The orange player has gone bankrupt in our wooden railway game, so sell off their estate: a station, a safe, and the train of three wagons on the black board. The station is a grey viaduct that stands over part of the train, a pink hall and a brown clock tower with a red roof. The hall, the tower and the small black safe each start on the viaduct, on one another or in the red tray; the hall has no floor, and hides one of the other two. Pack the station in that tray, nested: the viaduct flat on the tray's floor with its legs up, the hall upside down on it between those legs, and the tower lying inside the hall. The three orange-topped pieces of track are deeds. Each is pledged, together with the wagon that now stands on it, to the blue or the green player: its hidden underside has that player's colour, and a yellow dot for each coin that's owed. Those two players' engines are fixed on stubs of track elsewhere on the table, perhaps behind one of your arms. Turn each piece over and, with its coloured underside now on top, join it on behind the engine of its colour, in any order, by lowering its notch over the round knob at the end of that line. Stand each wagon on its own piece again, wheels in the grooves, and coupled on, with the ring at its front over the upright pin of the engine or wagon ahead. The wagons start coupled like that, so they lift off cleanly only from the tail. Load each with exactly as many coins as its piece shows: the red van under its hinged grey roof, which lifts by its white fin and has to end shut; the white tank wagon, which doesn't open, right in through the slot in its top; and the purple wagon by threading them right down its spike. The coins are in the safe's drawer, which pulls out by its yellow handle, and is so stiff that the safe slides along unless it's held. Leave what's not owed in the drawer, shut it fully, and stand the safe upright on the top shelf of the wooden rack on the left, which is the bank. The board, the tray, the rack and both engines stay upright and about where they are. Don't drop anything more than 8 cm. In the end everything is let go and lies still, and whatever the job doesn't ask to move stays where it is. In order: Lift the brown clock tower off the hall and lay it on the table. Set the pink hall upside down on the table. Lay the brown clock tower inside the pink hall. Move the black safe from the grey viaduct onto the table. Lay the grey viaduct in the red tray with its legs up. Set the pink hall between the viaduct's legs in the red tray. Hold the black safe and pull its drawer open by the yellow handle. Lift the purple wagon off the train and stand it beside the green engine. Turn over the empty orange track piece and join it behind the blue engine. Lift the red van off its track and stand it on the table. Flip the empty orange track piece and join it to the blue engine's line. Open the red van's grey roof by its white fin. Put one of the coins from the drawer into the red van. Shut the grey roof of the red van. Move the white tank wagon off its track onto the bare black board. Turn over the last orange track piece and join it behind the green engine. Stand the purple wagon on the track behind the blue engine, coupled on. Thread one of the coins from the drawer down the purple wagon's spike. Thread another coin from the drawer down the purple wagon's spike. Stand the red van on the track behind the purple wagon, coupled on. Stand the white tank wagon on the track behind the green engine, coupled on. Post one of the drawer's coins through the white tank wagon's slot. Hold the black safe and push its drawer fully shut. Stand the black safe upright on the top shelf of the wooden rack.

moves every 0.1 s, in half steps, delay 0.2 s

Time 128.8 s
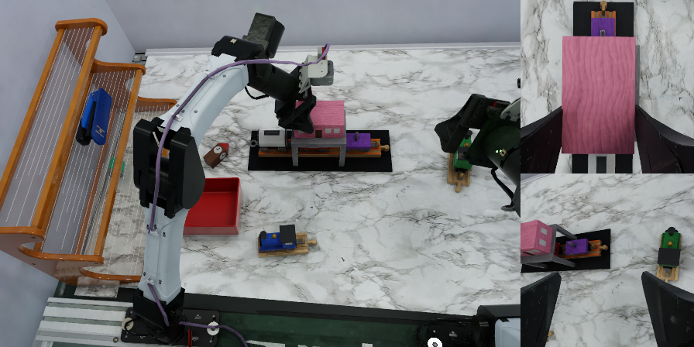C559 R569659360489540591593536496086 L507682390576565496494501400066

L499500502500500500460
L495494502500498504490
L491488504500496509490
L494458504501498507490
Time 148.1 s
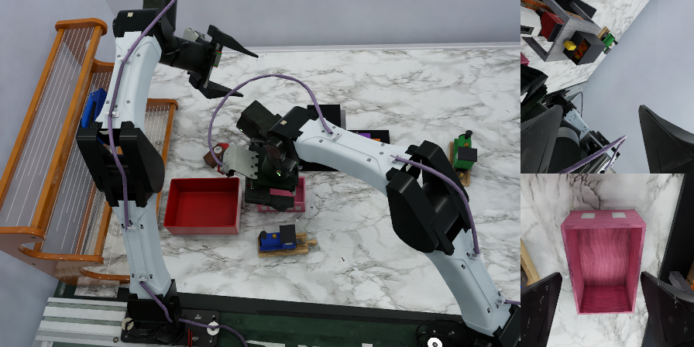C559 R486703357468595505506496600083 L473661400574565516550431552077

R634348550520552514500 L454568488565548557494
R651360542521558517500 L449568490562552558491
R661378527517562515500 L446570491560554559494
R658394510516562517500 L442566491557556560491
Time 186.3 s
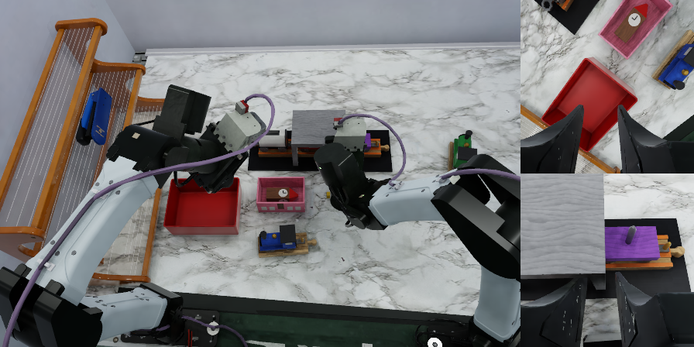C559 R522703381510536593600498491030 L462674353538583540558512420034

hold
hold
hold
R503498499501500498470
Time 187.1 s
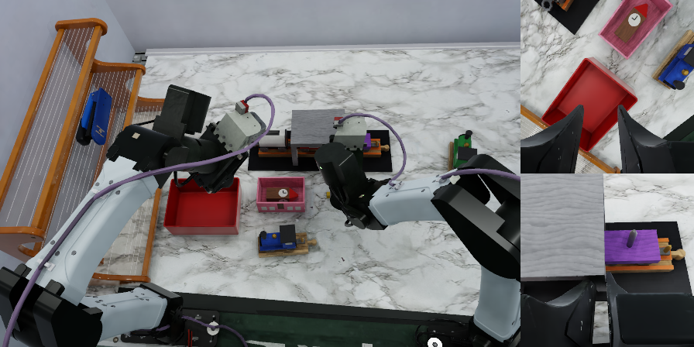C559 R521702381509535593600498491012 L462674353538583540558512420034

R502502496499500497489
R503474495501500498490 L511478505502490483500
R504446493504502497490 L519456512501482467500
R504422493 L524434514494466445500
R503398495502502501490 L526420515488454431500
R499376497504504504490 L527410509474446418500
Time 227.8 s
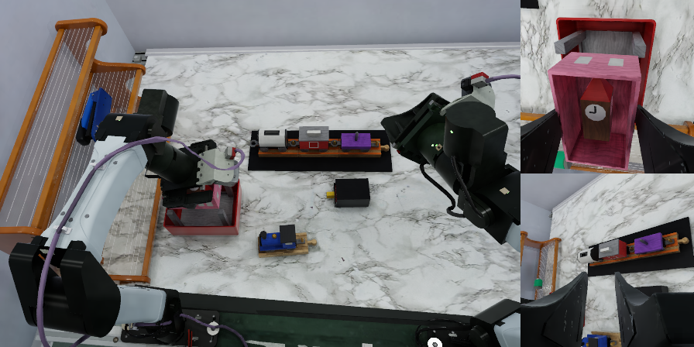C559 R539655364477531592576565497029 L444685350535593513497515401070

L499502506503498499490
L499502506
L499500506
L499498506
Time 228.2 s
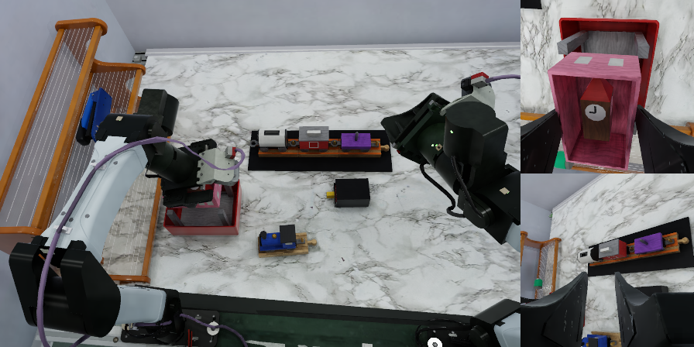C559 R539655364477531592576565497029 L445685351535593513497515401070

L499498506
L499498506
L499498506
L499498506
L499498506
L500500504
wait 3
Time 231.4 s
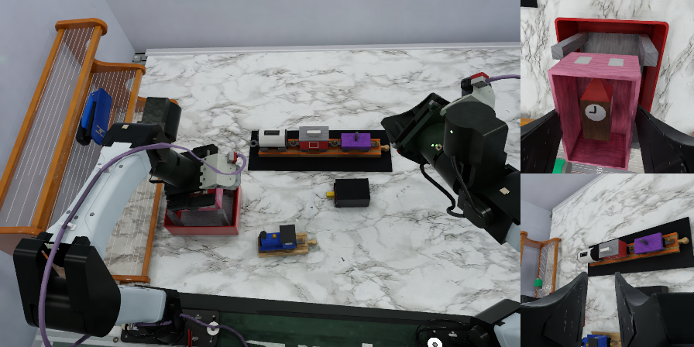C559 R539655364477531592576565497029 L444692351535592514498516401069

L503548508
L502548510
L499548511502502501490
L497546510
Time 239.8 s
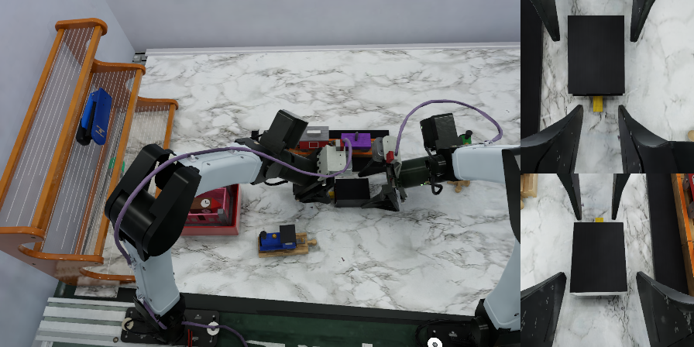C559 R529709357407536507505495600074 L514710357577564498497501400035

R496508489494500499500 L504530504500496504500
R497504492496500500500 L500524504500496504500
R497502492 L497518505502496505500
R497504492 L496514504
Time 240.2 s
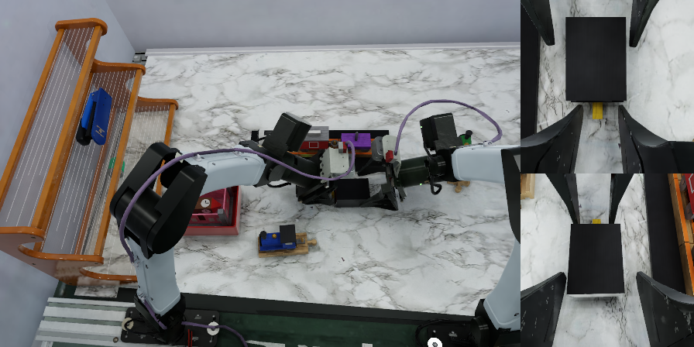C559 R529709358407536507506495600074 L516712357577564498497501400035

R496504491 L495512502500498504500
R496504491 L495512502
R497504492 L495514502
R496504489 L495514502
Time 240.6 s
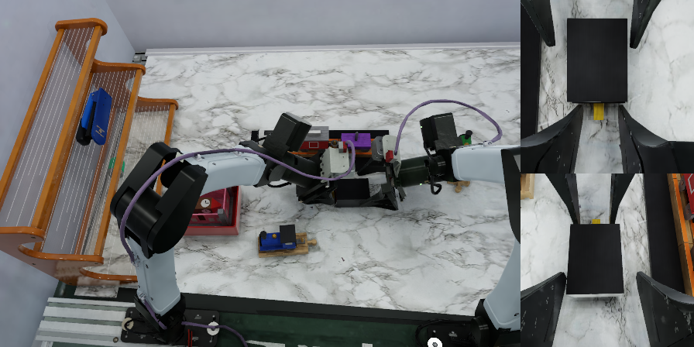C559 R529708358407536507506495600074 L516712357577564498497501400035

R496504489 L495514502
R496504489 L495514502
R496504489 L495514502
R496504489 L495512502
R498504490 L495512502
R497504492 L496510503
R497504492 L496508503
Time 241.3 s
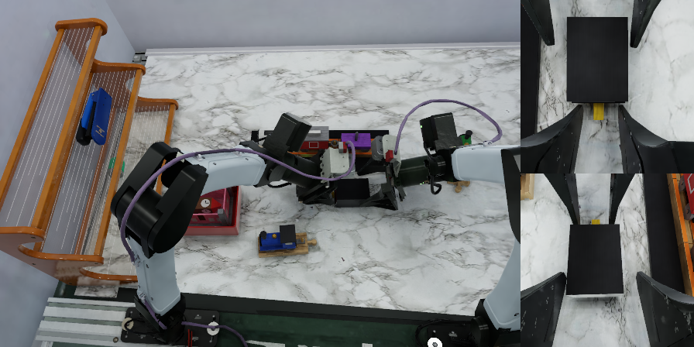C559 R529708358407536507506495600074 L516712357577564498497501400035

R499504493 L497508501
R499504493 L497506501
R499504493 L497506501
R499504493 L497504501
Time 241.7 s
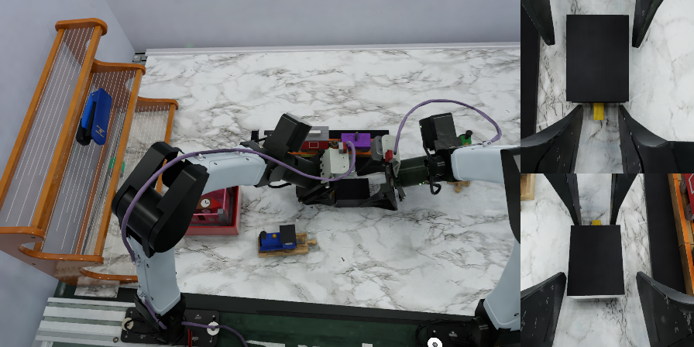C559 R528709358407536507506496600074 L515713358577564499498501400035

R499504493 L497504501
R499504493 L497506501
R499504493 L497506501
R499504493 L497504501
R499504493 L497504501
R501504494 L497504501
R500502496 L497504501
L497504501
L497504501
L497504501
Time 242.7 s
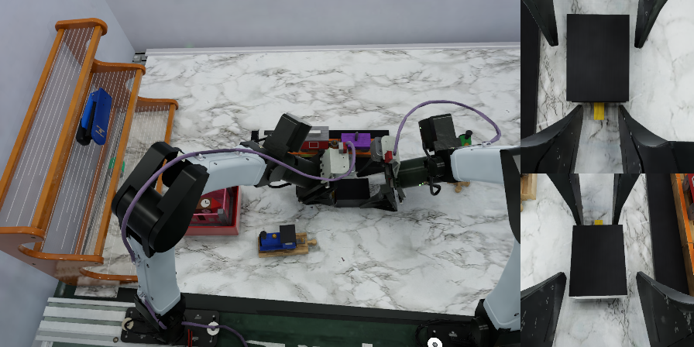C559 R528709357407536507506496600074 L515713358576565499498501400035

L498504499
hold
R501500498500500500460 L501500498
R501500498500500500460 L501498498
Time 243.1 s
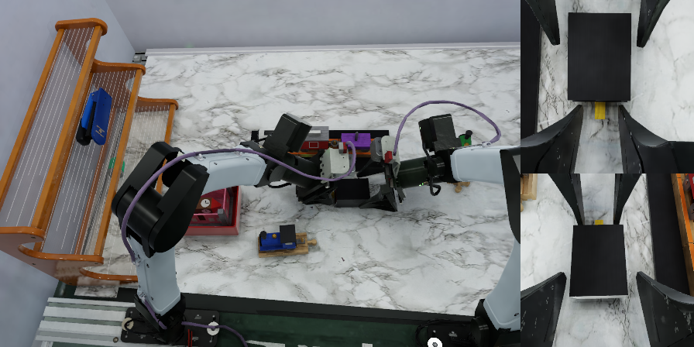C559 R528709357407536506506496600074 L515713358576565499498501400035

R501500498500500500460 L501498498498502499465
R500500500500500500460 L501498498498502499465
R500500500500500500460 L501498498498502499478
R500500500500500500460 L501498498500500500491
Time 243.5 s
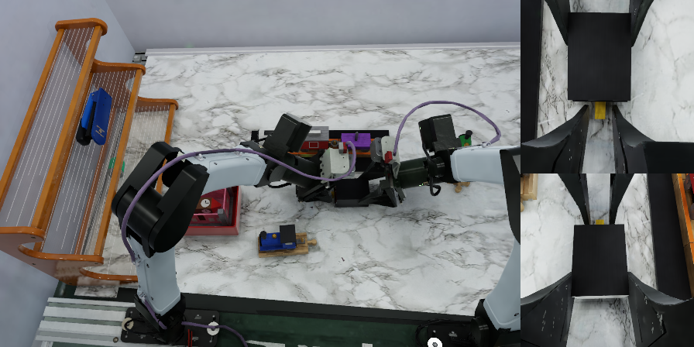C559 R528709357407536506506497600052 L515713358576565499498501400010

L501498498500500500491
L501498498500500500491
R505504498 L486494497499502497491
R510506498498500499490 L470490494497504496491
R510508498 L456492494497504496491
R510506498 L445492490497504496491
R506504501 L437492491
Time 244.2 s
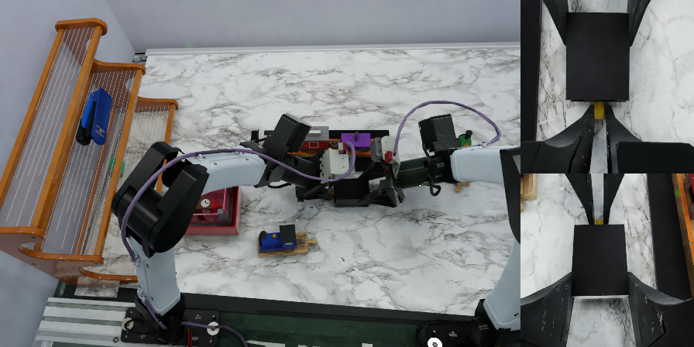C559 R528709357407536506505497600052 L514713358577564499497502400010

R504504502501500498490 L437494493
R504504502 L439494492
R505504503 L442494491
R505504503 L451494491
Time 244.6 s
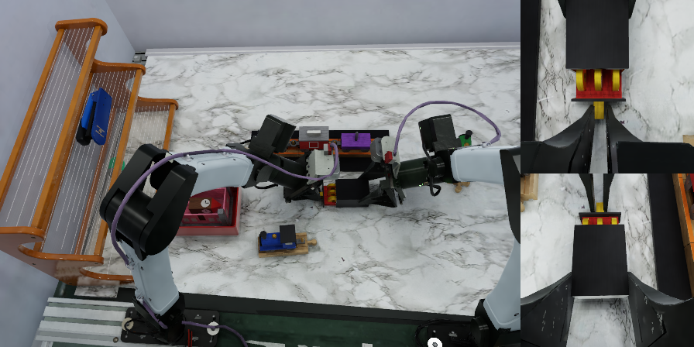C559 R528709357407536506505497600052 L507713358577563499497502400010

R505504503 L457494492
R505504503 L462494492
R505504503 L462494490
R505504503 L461494489
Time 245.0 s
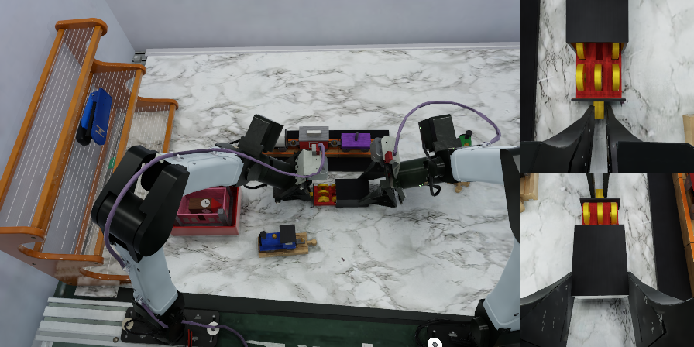C559 R528709357407536506505497600052 L503713358578563498496502400010

R505504503 L464494491
R505504503 L471494490
R504504502 L479494489
L481498493496500503491
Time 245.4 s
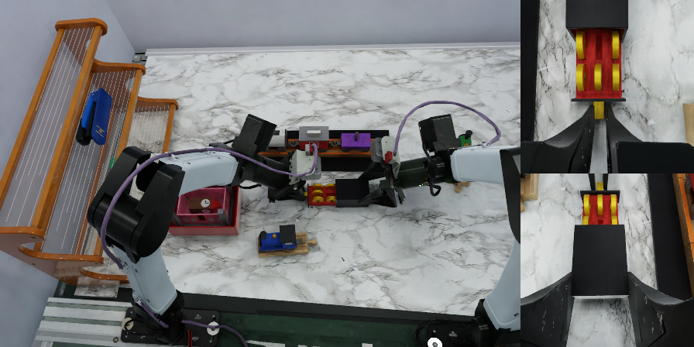C559 R528709357407536506505497600052 L500713358578563498496502400010

L481502497497498505491
L481502497
L481502497
L481502497
L481502497
L481502497
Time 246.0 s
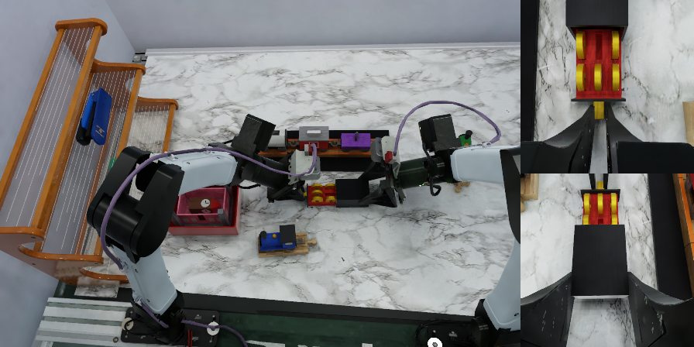C559 R528709357407536506505497600052 L500713358578563498496502400010

L483502498
L487502498
L492502498
L495502497
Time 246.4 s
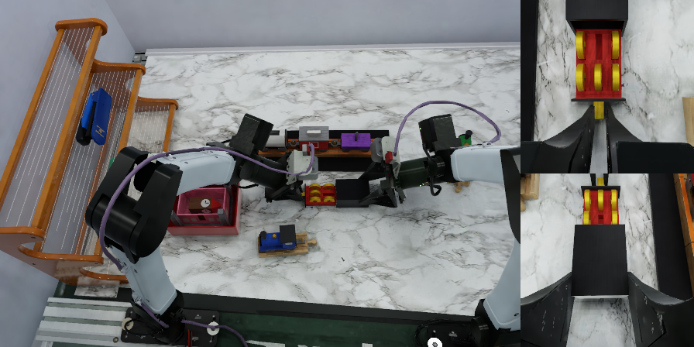C559 R528709357407536506505497600052 L498713358577563498496502400010

L496502500
L496502500
L496502500
L496502500
L496502500
L496502498
L496502500
L496502500
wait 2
R501502503502500501523 L496502500499498502521
R501500503502500501523 L496502500499498502521
R499500502500500500522 L497502501500498500519
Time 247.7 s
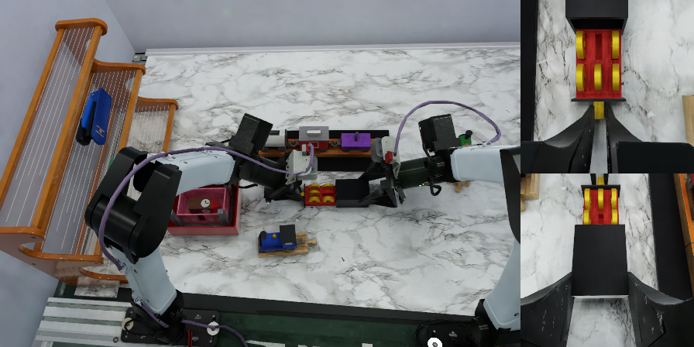C559 R528709357407536506505497600052 L498713358577564498496501400011

R495488497 L506500501
R493478496496500509500 L512500499
R493478496496500509500 L513500497
R493478496496500509500 L512500499
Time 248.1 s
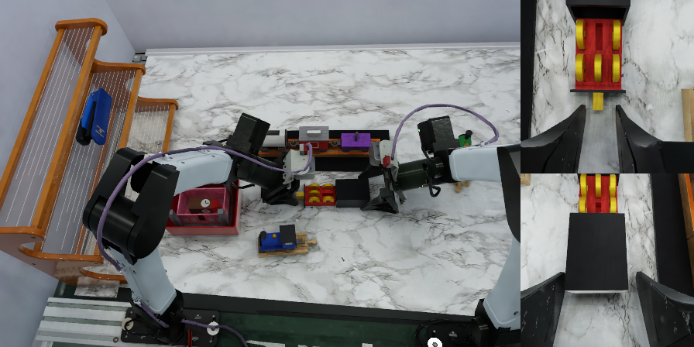C559 R529712357408540506504494600073 L496713358575566498498500400029

R496458498499500511500 L505484503504502496500
R504440502502498514500 L497468505504504496500
R530422499500498513500 L485446504504504493500
R553404497500500513500 L482426504505508489500
R558394509496498504500 L485406508510510485500
R550392512491496496500 L489396512511512483500
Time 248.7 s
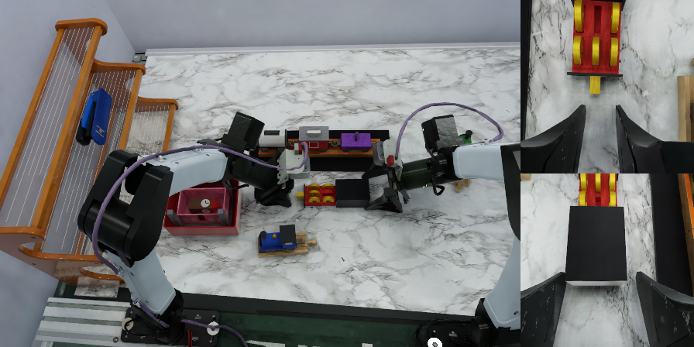C559 R535710359409541507505493600073 L490712357572569498502496400029

R510388543483492476500 L508414511512514481500
R478396565474492458500 L522438505510514480500
R458416584471500438493 L534464499507514481500
R451438585470508427493 L535476502507512481500
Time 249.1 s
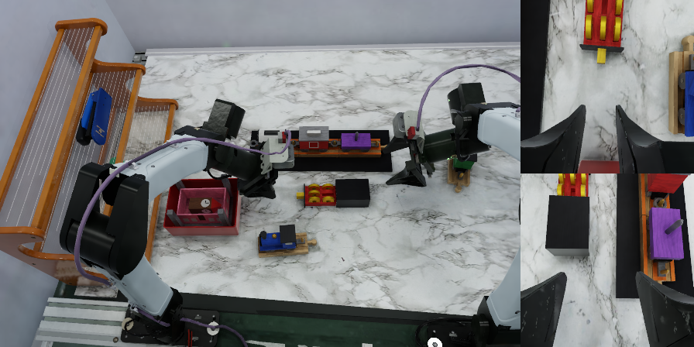C559 R542695371415552508502488599073 L483703358571570500503497400029

R457476559472522423494 L538474505509512482500
R469502545478532424500 L538472508510512480500
R482538509480532447500 L538472508510512480500
R489558495481528470500 L540472509510512480500
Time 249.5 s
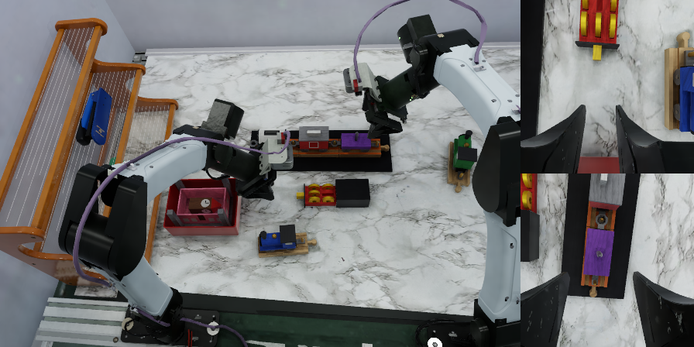C559 R532689389439579506495488599067 L483704357571571499502496400029

R498540486485524490500 L540472509510512480500
R496516494491520500500 L540472509510512480500
R491494500496518507500 L540472509510512480500
R487484500496514512500 L540472509510510480500
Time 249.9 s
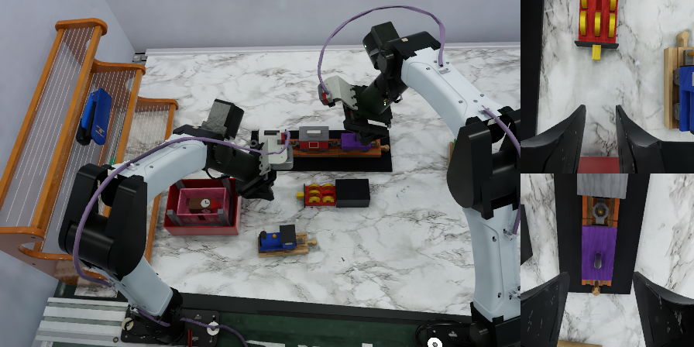C559 R533698388455589504499495600067 L483704357571571499502496400029

R486484497495514513500 L540472509510510480500
R485482495495512513500 L538472510510510480500
R485480495495512513500 L537472512510510480500
R483480494495512513500 L537474512510510480500
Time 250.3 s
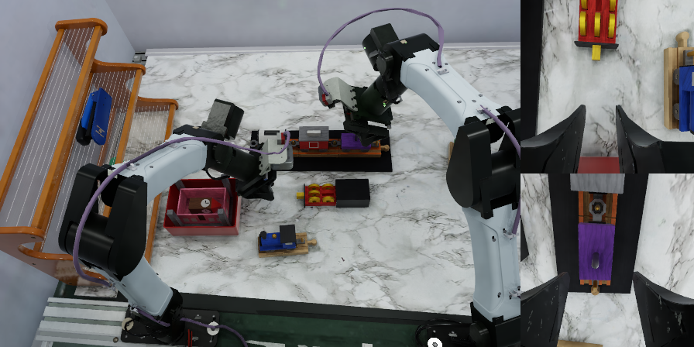C559 R533698389455589505500494600067 L483704357571570499502496400029

R483480494495512513500 L535474511509510482500
R483480494495512513500 L535474511509510482500
R483482494495512513500 L535474511509510482500
R483482494495512513500 L535474511509508482500
R483480494495512513500 L535474511509508482500
R484478496495510513500 L535474511509508482500
R484476496496510512500 L535474511509508482500
R484476496496510512500 L535474511509508482500
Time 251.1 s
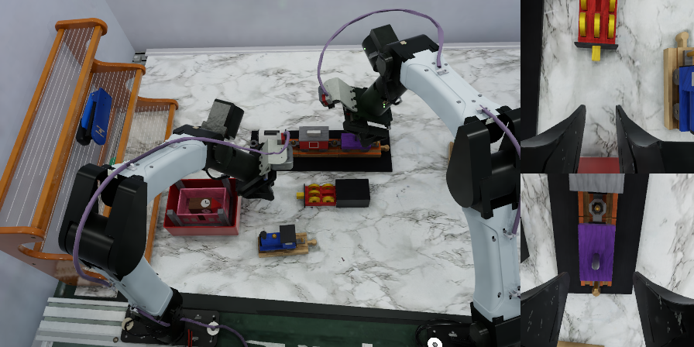C559 R533699389455589505501495600067 L483704357571570499502496400029

R482476495496508512500 L533476510508508484500
R484476496496510512500 L527480509507506486500
R484476496498510513500 L519484507504504491500
R484476496498510513500 L512488508504502493500
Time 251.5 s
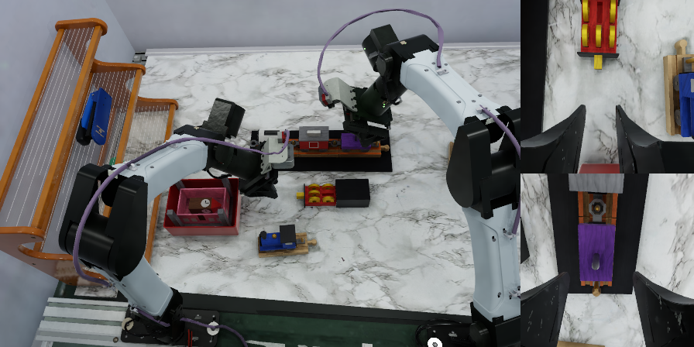C559 R533699389455589505502495600067 L486702358575567498499499400029

R486476497498508513500 L509490504
R484478496496508512500 L508492506
R485478495496508512500 L506492505
R485476495496508512500 L506492505
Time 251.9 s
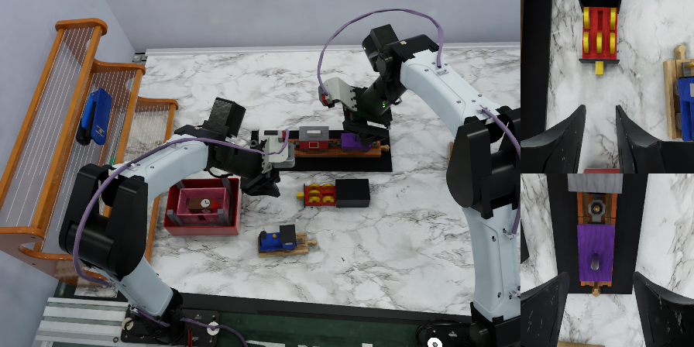C559 R533699389455589505502495600067 L487701358576565499498500400029

R487476495496508512500 L505492503
R485476495496508512500 L505494503
R485476495496508512500 L504494504
R485476495496508512500 L504492504
R485476495496508512500 L505494503
R485478495496508512500 L504494504
R485478495496508512500 L504494504
R487478495496508512500 L504494504
R486478497498506513500 L505494503
R480492495500510509500 L505494503
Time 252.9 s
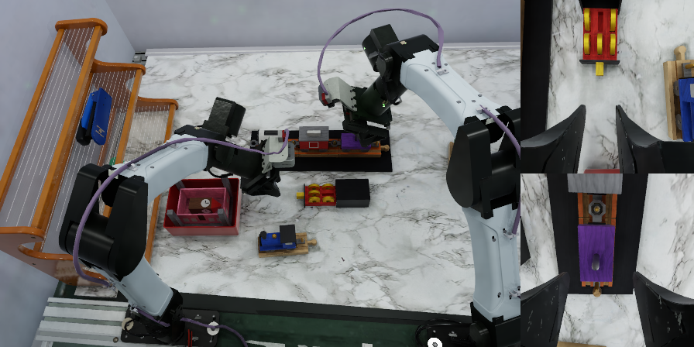C559 R533699388455589505503496600067 L487701358576565499498500400029

R474508494502512505500 L504494504
R474508494502512505500 L504494504
R474502498504510504500 L504494504
R472492506508508506500 L504494504
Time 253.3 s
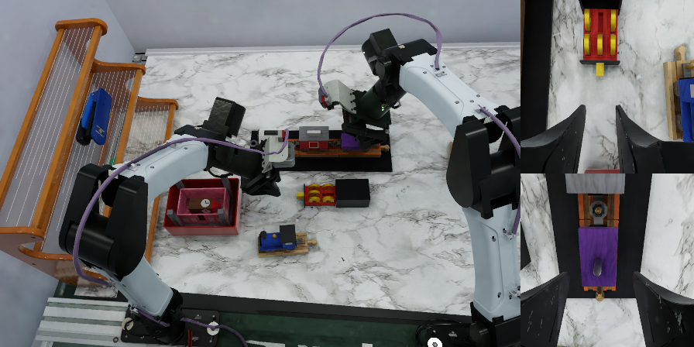C559 R533704387455589503506499600067 L487701358576565499498500400029

R477494506506506505500 L504494504
R480496504504506504500 L503494504
R480494504504506504500 L503494504
R481500502503504504500 L503496504
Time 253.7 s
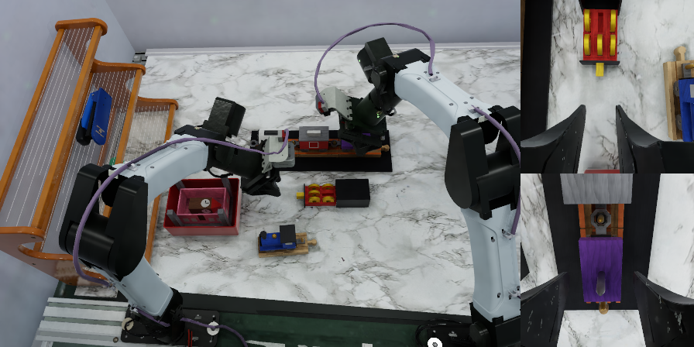C559 R531706387455589505507498600067 L487701358576565499498500400029

R481504497 L503496504
R481498497 L503496504
R484498496 L503496504
R486490497 L503496504
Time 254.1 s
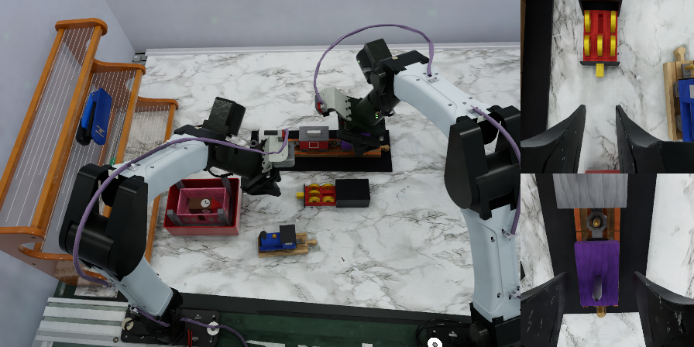C559 R530707388455589506507497600067 L487701358576565498498500400029

R487486500503502504500 L503496504
R487486500 L501498503
R487486500 L502498501
R487486500
